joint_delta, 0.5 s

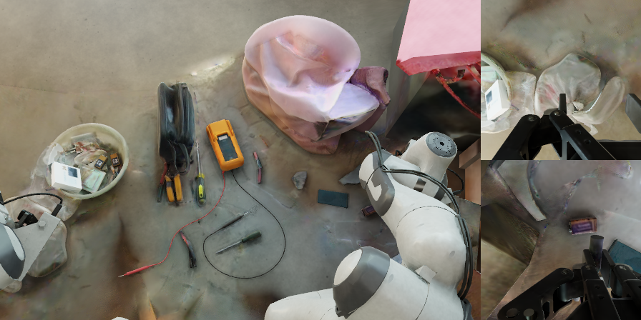R joints -1 -13 -48 -148 -12 138 -46, 289 -573 151, 0 4 -100, -10 99 4, 13. L joints 26 -52 -4 -153 -1 107 -32, 284 382 342, 6 8 -99, -81 59 0, 63. Camera -10 -74 1315, 39 -8 -92, -20 -98 0

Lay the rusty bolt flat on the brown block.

R492597461648590437512487 L500500500500500500500499
